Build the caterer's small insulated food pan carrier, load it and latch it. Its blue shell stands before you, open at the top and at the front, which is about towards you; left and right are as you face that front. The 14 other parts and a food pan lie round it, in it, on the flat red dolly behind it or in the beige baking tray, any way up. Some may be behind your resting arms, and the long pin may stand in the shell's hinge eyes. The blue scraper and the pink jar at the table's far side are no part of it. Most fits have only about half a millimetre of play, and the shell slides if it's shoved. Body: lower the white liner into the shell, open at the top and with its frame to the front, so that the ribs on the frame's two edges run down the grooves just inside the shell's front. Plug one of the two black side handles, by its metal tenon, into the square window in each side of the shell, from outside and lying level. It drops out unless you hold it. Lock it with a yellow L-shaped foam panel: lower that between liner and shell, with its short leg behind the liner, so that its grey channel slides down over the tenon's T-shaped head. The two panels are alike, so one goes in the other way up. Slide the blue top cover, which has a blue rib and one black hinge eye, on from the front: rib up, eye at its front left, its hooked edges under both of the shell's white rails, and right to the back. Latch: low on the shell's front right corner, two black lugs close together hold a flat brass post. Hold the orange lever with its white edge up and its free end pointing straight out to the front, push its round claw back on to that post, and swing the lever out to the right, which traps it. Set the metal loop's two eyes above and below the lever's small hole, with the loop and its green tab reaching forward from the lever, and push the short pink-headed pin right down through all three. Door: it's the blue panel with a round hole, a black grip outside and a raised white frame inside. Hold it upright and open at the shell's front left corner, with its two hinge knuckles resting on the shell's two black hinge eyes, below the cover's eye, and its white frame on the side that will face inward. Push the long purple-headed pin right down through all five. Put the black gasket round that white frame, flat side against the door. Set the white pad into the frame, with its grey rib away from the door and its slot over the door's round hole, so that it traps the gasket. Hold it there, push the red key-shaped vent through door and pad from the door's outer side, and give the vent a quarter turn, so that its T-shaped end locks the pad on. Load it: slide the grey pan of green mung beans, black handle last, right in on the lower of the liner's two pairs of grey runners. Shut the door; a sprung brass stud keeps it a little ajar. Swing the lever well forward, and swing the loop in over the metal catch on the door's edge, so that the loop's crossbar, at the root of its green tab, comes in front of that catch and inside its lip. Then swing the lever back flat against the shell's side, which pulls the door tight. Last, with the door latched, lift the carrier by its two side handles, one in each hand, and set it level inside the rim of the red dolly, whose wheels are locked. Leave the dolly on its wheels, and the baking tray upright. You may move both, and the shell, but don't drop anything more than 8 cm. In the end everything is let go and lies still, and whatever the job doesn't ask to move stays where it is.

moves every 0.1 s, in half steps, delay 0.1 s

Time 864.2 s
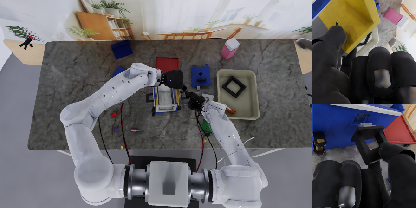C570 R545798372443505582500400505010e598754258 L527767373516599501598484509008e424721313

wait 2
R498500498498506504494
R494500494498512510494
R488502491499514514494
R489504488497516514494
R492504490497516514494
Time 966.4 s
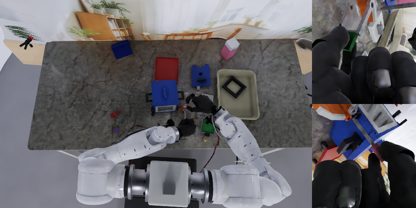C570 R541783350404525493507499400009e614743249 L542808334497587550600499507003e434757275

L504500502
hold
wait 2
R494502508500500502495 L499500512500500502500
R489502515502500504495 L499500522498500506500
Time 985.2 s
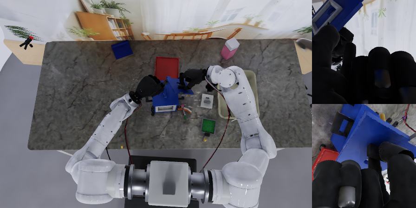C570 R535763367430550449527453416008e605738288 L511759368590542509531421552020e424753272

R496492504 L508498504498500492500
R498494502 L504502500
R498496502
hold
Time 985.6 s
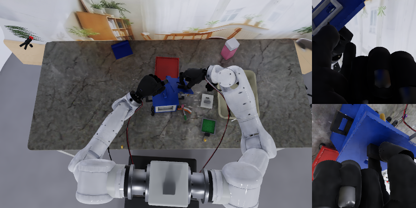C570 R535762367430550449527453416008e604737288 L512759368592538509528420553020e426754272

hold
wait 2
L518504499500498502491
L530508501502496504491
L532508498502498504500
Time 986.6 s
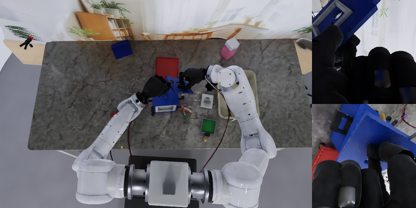C570 R535762367430550449527453416008e604737288 L519761368591540511529420553014e430756273

L514504503
L514504501
L512504501
L506502502
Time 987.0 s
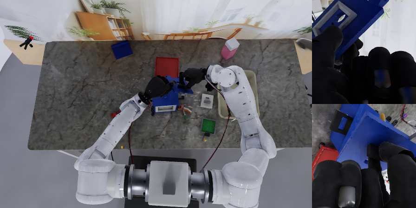C570 R535762367430550449527453416008e604737288 L522762369591540511529420553014e432756274

hold
hold
hold
L500500500500500500486
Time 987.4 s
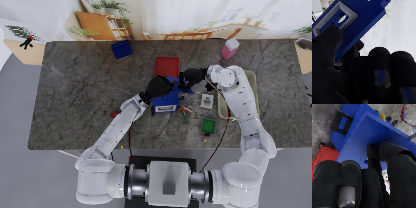C570 R535762367430550449527453416008e604737288 L522762369591540511529420553014e432756274

L500500500500500500486
hold
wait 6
R500500500500500500515
R500500500500500500515
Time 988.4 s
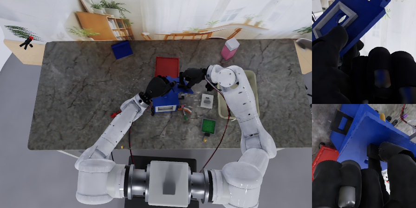C570 R535762367430550449527453416008e604737288 L522762369591540511529420553006e432756274

R500500500500500500508
hold
hold
hold
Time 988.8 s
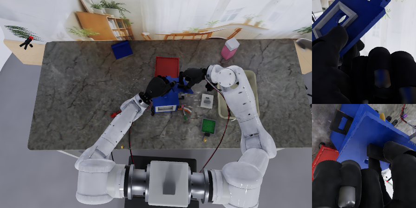C570 R535762367430550449527453416016e604737288 L522762369591540511529420553006e432756274

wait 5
R506478510500500500505
R511456519498500500505
R515444527
R513444529
R495470516512504503500 L470498495496496494497
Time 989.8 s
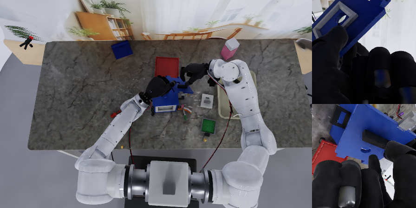C570 R536754371430550449528453417020e604735291 L522762369591540511529420553006e432756273

R476498505522504509500 L439498489489494488497
R474516491518502507500 L437504487487494489497
R474518491518502507500 L439502489487494487497
R470514493524502509500 L433498489485494485497
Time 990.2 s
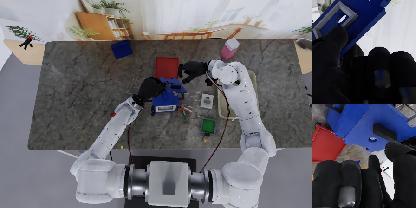C570 R532752372426552458528466410020e604737289 L512762367593534512521422559006e427756268

R474514491518500507500 L439500491487494489497
R471514489518500507500 L439500489487494487497
R468514494522502509500 L433498487483492485497
R470516491518502509500 L439500491485494489497
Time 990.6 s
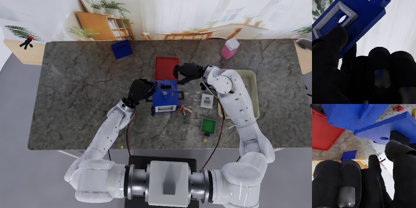C570 R526754372422554468528484405020e603742283 L499761366596525514509427567006e423754262

R468516492521502511500 L441498489485494487497
R459518490527502511500 L433496489483492483497
R471516489516500507500 L455500490489494488497
R469516487516500509500 L455500490487494487497
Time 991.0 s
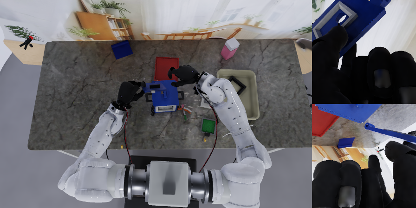C570 R519756371418553478527502404020e601747277 L487760364597516516498434575006e418752255

R462516494527502511500 L441496489481492479497
R451524486527502513500 L433500489479490481497
R455524488525502513500 L441500489481492483497
R474522491514500507500 L463498490489496488497
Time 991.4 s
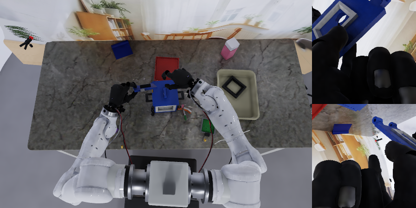C570 R511758371414550491524524406020e597751272 L476759363598505521485445582006e415750249

R476520493514500507500 L486500495
R472514495518502507500
R469520489514502507500
R484514495508500504500
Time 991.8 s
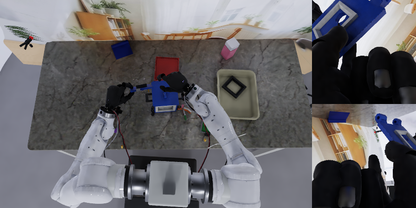C570 R506760370411545498521538410020e593753270 L473759362597503522482448584006e414749247

R488514495506500504500
R486510499510502504500
R484514495508500504500
R486512497508500504500
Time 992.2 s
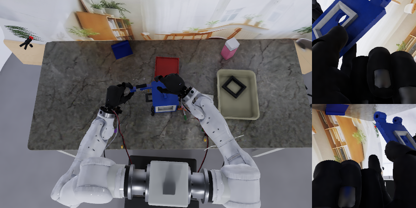C570 R503761369410543502519545413020e591755269 L473759362598503522482448584006e414749247

R486512497508500504500
R484512495506500504500
R490512496
R496510498
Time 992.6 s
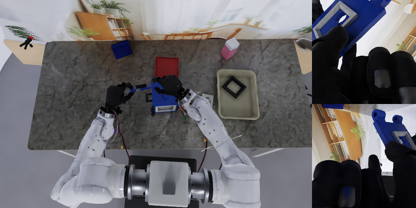C570 R500762369408540505518551416020e589755269 L473759362598503522482448584006e414749247

R500506498
R500506498
R500506498
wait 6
R486506503502500500492
R474510503502500500492
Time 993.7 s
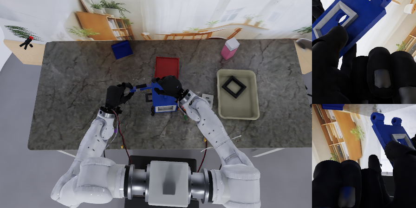C570 R499763369408540505518551416020e588756269 L473759362598503522482448584006e414749247

R468506504
R476502503
R482502503
R484504503
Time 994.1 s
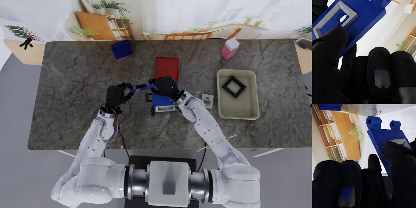C570 R494765369409540505518551416015e585756270 L473759362598503522482448584006e414749247

R484502503
R484502503
R486502503
R488502501
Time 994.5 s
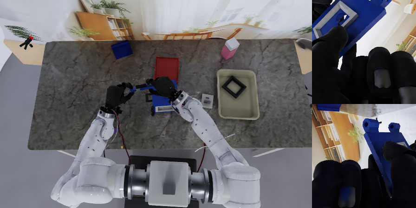C570 R491767369409540505518551416015e583757271 L473759362598503522482448584006e414749247

R492498500
R496498500
R496498500
R496498500
R496496500
R498496500
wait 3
R498498500500500502486
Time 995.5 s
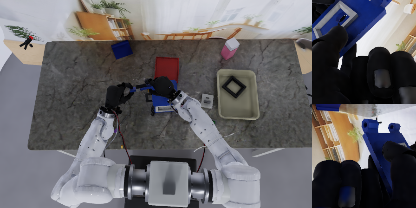C570 R490767370408540505518551416015e582757272 L472759362597503522482448584006e414749247

R498498500500500502486
R500500498
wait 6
L500500500500498500515
L500500500500498500515
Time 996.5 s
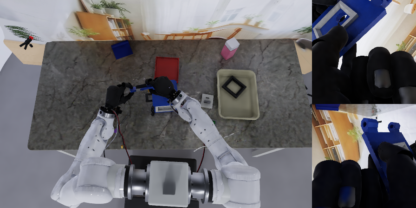C570 R490767369408539505517551416007e582757272 L473759362597503522482448584006e414749247

L500500500500500500507
R502500504
R502500504
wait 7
L476500495500500500515
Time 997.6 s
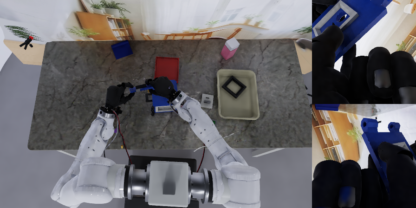C570 R490767369408539505517551416007e582757272 L473759362597503522482448584014e414749246

L449500488500500500515
L437502487498498500508
L439502485
R507496488509494488497 L463508484507506512500
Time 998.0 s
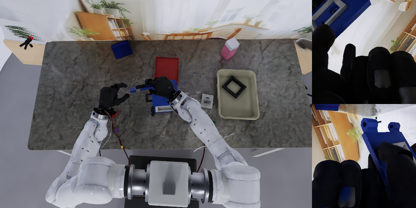C570 R490767369408539505517551416007e582757272 L463759360597502522482449584028e410746245

R513490475519488477497 L485516483515512523500
R517486469523486473497 L493518484517512523500
R514486467521484473497 L495516486517512523500
R514486465521484473497 L495516486517512523500
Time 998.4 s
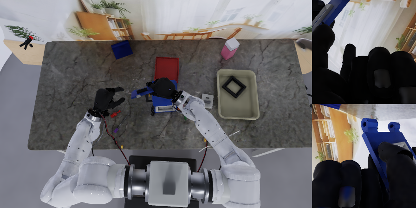C570 R493765365415553504532557424007e589754272 L460762356598515516497439579028e407743246

R514486467523484473497 L495514486519512521500
R514488467523484473497 L495516484519514521500
R516488467521484473497 L495516484519514521500
R514486467521484473497 L493516486519512523500
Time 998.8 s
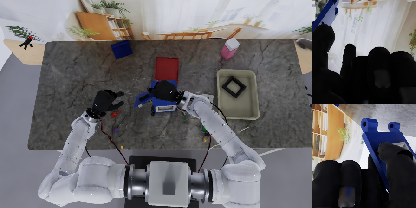C570 R496763359427568505551560438007e597750273 L459765352595530510515429569028e405741249

R514486467523484473497 L495516486519512523500
R514488467523484473497 L495516486519512521500
R516492467521486473497 L495516486519514521500
R514494467521486473497 L495516486519514523500
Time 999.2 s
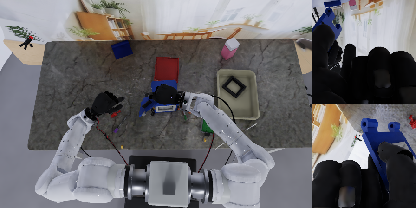C570 R500761353441580510569557454007e604746274 L458769349590544506534424556028e402739253

R514498465523484473497 L493514488519512523500
R514500465523484473497 L495516486521514523500
R514504465521484473497 L495516484521514523500
R514508467521484473497 L495518484519514523500
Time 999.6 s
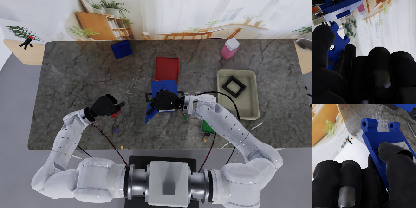C570 R503761347456588519583547471007e610741275 L457772346581558505552424540028e400736256

R516510467521484473497 L495520484519516523500
R516510465521484473497 L493520486519516523500
R514510465521486473497 L493518488519516521500
R514510465521486473497 L493520488517516519500
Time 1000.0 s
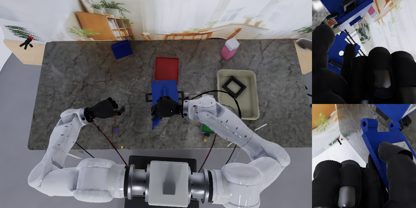C570 R506763341472591529593533487007e615736275 L456777342570571505568430522028e398734259

R514510465521484473497 L494520490515516519500
R514510465521484473497 L492522490515518519500
R514510465521484473497 L492524490515518519500e489480527
R514512465521484473497 L492526492515518519500e482466535
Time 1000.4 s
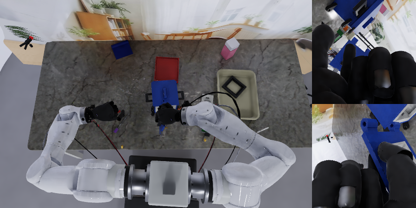C570 R510765335486590541599515501007e618732276 L454782340560580506579439506028e396731263

R514512465521486473497 L489528488515520521500
R507506478511492485497 L489528488513522523500
R499500488e510480510 L489530487513522523500
Re509478512 L491526488515520521500
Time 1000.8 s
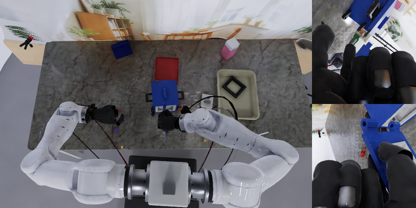C570 R511767330495586550600501509007e619730277 L452788337548588507588453488028e393725269

R504502500 L491526488515520521500
L494526490517520519500
L494526490517520519500
L491530486515522521500e495482518
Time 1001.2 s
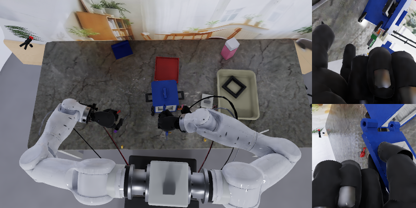C570 R512767330495586551600500509006e620727278 L450794335535593511591470470028e393722272

L491532484515524523500e493478518
Re504484510 L487532479513524523500
Re507482512 L491528476511520517500
L495516484506512510500
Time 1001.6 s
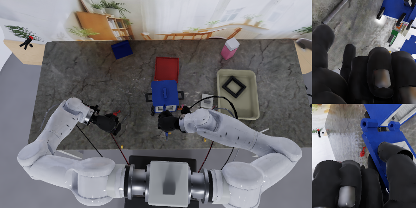C570 R512767330495586550600500509006e621726279 L447801331521596517588489454028e392720274

L497512484502508506500
L495516482502508508500
L495516482502506506500
L495512482500506504500e496486506
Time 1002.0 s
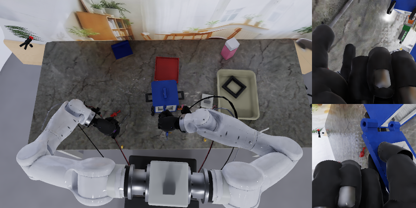C570 R512767330495586551600500509006e621725279 L446804328516597518585495448028e391719273

L495512484500506504500e496484508
Re504486508 L498508490500504504500
Re504486510 L498508490500504504500
L497508488500504504500
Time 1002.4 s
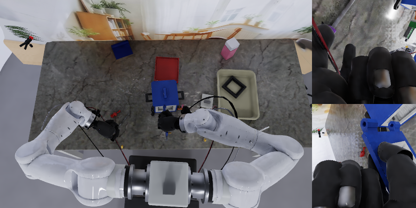C570 R512767330495586550600500509006e621724280 L444807325514597518584498446028e391717274

L498506492502504504500
L500504494
L502502496
L502502496
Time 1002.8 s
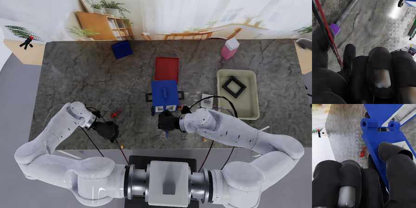C570 R512767330495586551600500509006e622724280 L444808324512597519583500444028e390716274

L502502496
L502502496
hold
hold
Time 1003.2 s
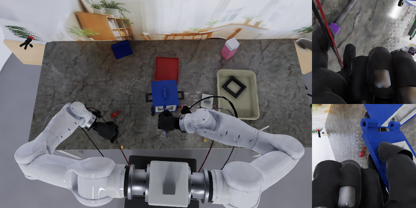C570 R512767330495586551600500509006e622723280 L444808324512597519583500444028e391717274

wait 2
L502516500500500500490
L502528500498500500490
L502530500
L502524502
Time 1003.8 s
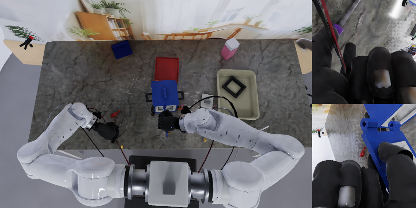C570 R512767330495586551600500509006e622723280 L444811324512598518583500444021e392718275

L500520500
L500516500
L500516500e503498514
L502516500e503498514
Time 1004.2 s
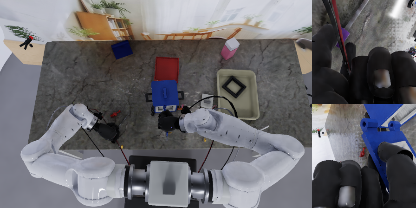C570 R512767330495586551600500509006e622723280 L444815324512598518583500444021e393721276

L500514504
L500510504
L502508504
L502506502
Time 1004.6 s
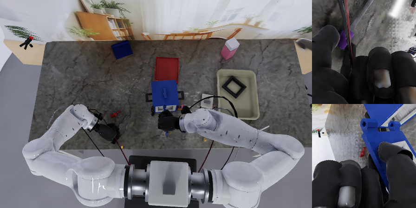C570 R512767330495586551600500509006e622723280 L444817324513598517582499443021e394721278

L502506502
L502506502
L502506502
L502506502
L502506502
L502506502
L502506502
L502506502
L502506502
L502506502
L502506502
L502506502502498500480
L502506502502498500480
L502504504502498500491
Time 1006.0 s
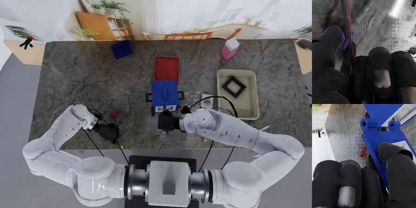C570 R512767330495586551600500509006e622723280 L444817324513598518583500443013e394721278

L502502502500498500491
L500502500500498500491
hold
hold
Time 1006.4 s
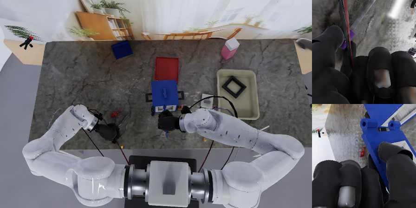C570 R512767330495586551600500509006e621724280 L444817324513597519583500444012e394721277

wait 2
R483518483500500498497 L500484500
R466538468500500496497 L500464502
R454548450498496494497 L500452504
R470532465 L500466508
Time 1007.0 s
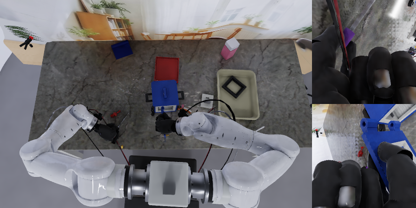C570 R508771327498586552600498509006e619727281 L444814323512598518583500444012e392719276

R470532469 L502476506498498500491
R464544468500502496497 L504476504494496498491
R456550456498500494497 L504472504496496498491
R457550486498498494497e457524526 L508472502490490496491e494482504
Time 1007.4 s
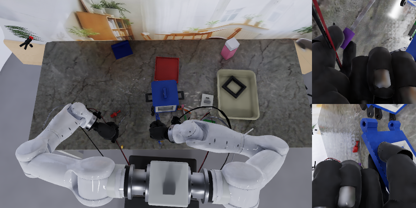C570 R501779321500585552600495508006e613733283 L445809323513598516584498446012e391716275

R459550520498498494497e454514540 L514472501484484495491e496484506
R470538534 L510480500486488497491
R472534539500500496497 L510484500486490497491
R472536549500500496497 L512486497484486495491
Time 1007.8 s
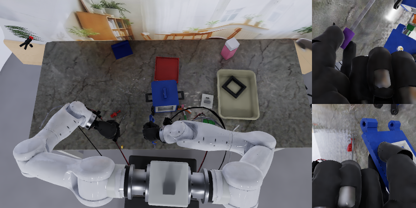C570 R494788323503586551599491509006e605737288 L447804322514599507588490454012e390713276

R473536559502500496497 L514486499484484495491
R482522537 L506492498490492498491
R493508514 L510490498486490497491
L516484497478482493491
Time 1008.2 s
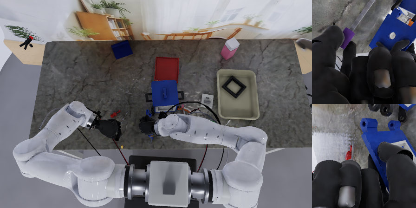C570 R490793332505586551599489509006e598738293 L449802322517599497592483463012e390713275

L518482495476478493491
Re500492510 L518482495476478493491
Re500490510 L520480493474480493491
L520480493472478493491
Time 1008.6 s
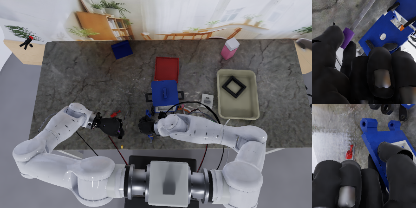C570 R490793332504586551599490509006e598738293 L453798321524596483595473482012e390714275

L520480497474478491491
L520482499474478491491
L520482505474478493491
L520482507476480493491e498494504
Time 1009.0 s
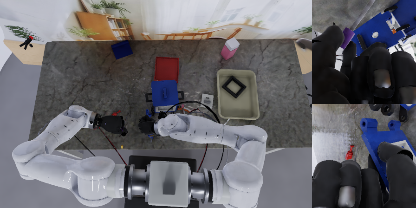C570 R490793332504586551599489509006e598737294 L458794320533589469594466504012e389713274

L519480511478482493491
L517482515478484495491
L521480523478482495491
L525478529478482493491
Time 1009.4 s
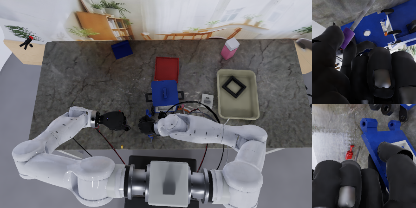C570 R490793332504586551599489509006e598737294 L461791323542581459591465523012e389713274

L525476529478482491491
L523478529476480493491
L523478529476480493491
L527478527476480491491
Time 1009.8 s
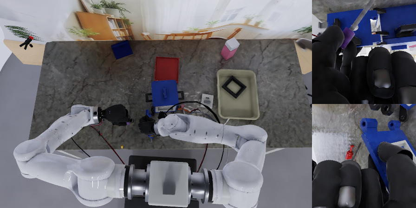C570 R490793332504586551599489509006e598737294 L466787329553570452584467543012e390714275

Re500492508 L527478527476480491491
Re500492508 L525478525476482493491
L525478525476482493491
L525476527478480493491
